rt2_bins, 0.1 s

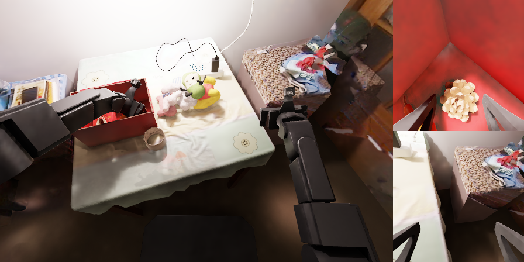R 609 -272 110, 84 -9 -53, -1 -99 16, 99. L 662 266 29, 42 -27 -86, -53 -85 0, 60. Base. Camera 217 24 621, 50 0 -86, 1 -100 1

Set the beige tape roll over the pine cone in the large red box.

0 128 128 128 128 128 128 2 125 127 133 130 131 128 101 128 128 128
